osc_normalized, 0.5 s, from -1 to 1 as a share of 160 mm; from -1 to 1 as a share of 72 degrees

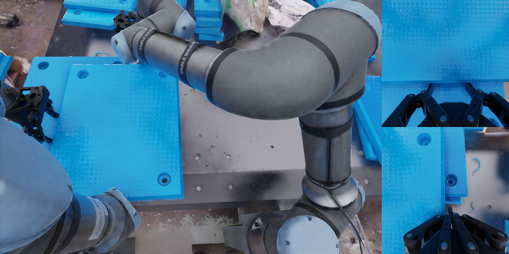R 647 104 86, -3 26 -97, 100 -5 -4, 0. L 389 375 89, -5 -25 -97, -100 4 4, 87. Camera 61 6 753, 41 -9 -91, -10 -99 5

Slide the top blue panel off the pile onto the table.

[-0.022, -0.151, -0.051, 0.000, 0.000, 0.000, 1.00, -0.018, -0.156, 0.001, 0.000, 0.000, 0.000, -0.99]
